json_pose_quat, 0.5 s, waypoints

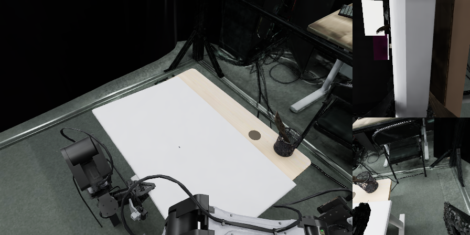R 445 -488 313, 90 8 -42, -3 -97 -23, 80. L 151 -7 47, 96 -23 -15, -15 2 -99, 24. Camera -49 -412 953, 40 52 -75, 79 -61 0
{"right": {"position": [0.445, -0.488, 0.313], "rotation": [0.091, -0.840, 0.072, -0.529], "gripper": 0.080}, "left": {"position": [0.151, -0.007, 0.047], "rotation": [0.400, -0.474, 0.591, -0.516], "gripper": 0.024}}

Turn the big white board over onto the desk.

{"right": {"rotation": [0.090, -0.840, 0.072, -0.530]}, "left": {"position": [0.150, 0.000, 0.018], "rotation": [0.423, -0.465, 0.585, -0.513], "gripper": 0.000}}
